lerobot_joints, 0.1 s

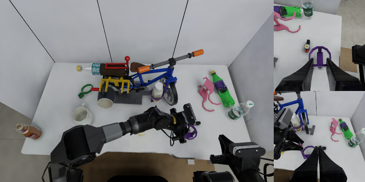R joints 7 11 -34 0 57 -1, 128 -294 291, 87 10 -48, 11 -99 1, 0. L joints -65 117 -94 -21 33 29, 200 -206 179, 8 -67 -74, -98 -18 6, 25. Camera 1 -6 850, 49 2 -87, 3 -100 -1
{"right_j1.pos": 6.7, "right_j2.pos": 10.5, "right_j3.pos": -34.3, "right_j4.pos": 0.2, "right_j5.pos": 57.1, "right_j6.pos": -1.4, "right_grip.pos": 0, "left_j1.pos": -64.6, "left_j2.pos": 117.4, "left_j3.pos": -94.4, "left_j4.pos": -21.3, "left_j5.pos": 32.7, "left_j6.pos": 28.6, "left_grip.pos": 25}

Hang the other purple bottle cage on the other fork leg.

{"right_j1.pos": 8.5, "right_j2.pos": 16.5, "right_j3.pos": -34.8, "right_j4.pos": 3.5, "right_j5.pos": 56.9, "right_j6.pos": -6.6, "right_grip.pos": 0, "left_j1.pos": -63.0, "left_j2.pos": 112.3, "left_j3.pos": -88.9, "left_j4.pos": -14.1, "left_j5.pos": 33.4, "left_j6.pos": 12.8, "left_grip.pos": 12}
